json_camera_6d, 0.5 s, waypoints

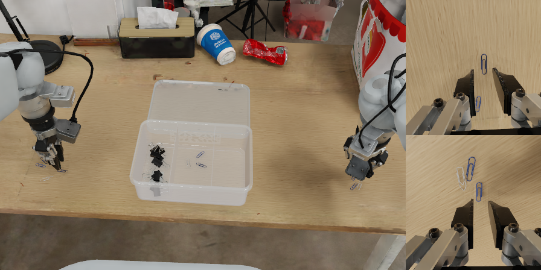R 374 84 1041, 13 47 87, -83 -43 36, 19. L -350 68 1043, -1 66 75, -8 75 -65, 20. Camera 865, 1 -66 -75
{"right": {"position": [0.374, 0.084, 1.041], "rotation": [-0.544, 0.770, -0.334, -0.828, -0.428, 0.361], "gripper": 0.019}, "left": {"position": [-0.350, 0.068, 1.043], "rotation": [0.996, 0.072, -0.045, -0.084, 0.752, -0.654], "gripper": 0.020}}

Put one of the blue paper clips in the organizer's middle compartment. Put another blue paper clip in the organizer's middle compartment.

{"right": {"position": [0.375, 0.100, 1.057], "rotation": [-0.543, 0.770, -0.335, -0.828, -0.428, 0.362], "gripper": 0.019}, "left": {"position": [-0.348, 0.083, 1.059], "rotation": [0.996, 0.071, -0.045, -0.083, 0.750, -0.656], "gripper": 0.019}}
